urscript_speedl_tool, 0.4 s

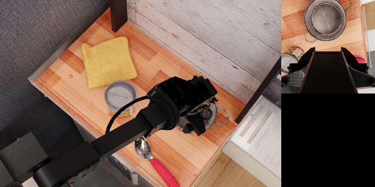R 75 665 211, -5 100 5, 56 7 -83, 46. Camera 777, 0 93 36, 100 0 0

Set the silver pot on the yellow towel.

speedl(in_tool([0.051, 0.053, 0.044, -0.05, 0.02, 0.34]), a=5)
rq_move(73)
